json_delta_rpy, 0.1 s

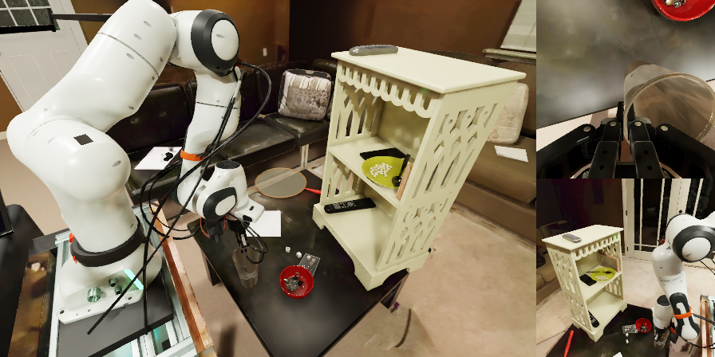R 316 69 173, 1 -8 -100, -17 -98 7, 6. Camera 101 -499 915, 40 70 -59, 86 -51 -2

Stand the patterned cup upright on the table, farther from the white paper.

{"arm": {"rotation": {"roll": 0.1, "pitch": 0.2, "yaw": 0.2}, "grip": 0.00}}
